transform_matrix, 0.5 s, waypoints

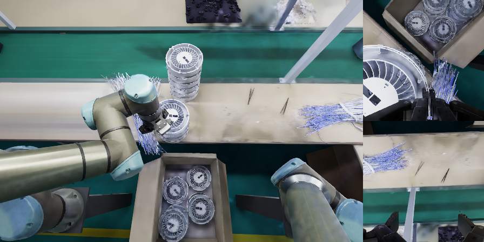R 368 -526 513, 45 1 -89, 4 100 3, 88. L 316 113 177, 0 0 -100, -67 74 0, 4. Camera 77 -3 867, 36 2 -93, 1 -100 -1
right matrix: -0.890 0.038 0.454 0.368 0.047 0.999 0.009 -0.526 -0.453 0.029 -0.891 0.513; gripper: 0.088
left matrix: -0.742 -0.671 0.000 0.316 -0.671 0.742 0.004 0.113 -0.002 0.003 -1.000 0.177; gripper: 0.004

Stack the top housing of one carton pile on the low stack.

left matrix: -0.742 -0.671 0.000 0.316 -0.671 0.742 0.005 0.113 -0.003 0.004 -1.000 0.185; gripper: 0.019
